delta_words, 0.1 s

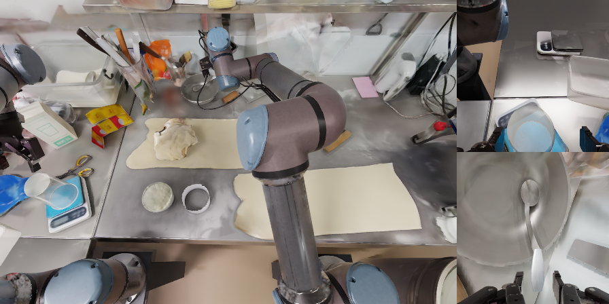R -47 693 779, -3 88 48, -33 -46 82, 38. L -609 552 230, -8 80 -59, -100 -4 8, 87. Camera 781, -1 89 46, 100 1 0

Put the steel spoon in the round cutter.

R left 1 down 12 away 6 tipaway 0 open 1 L right 0 tipaway 0 open 1
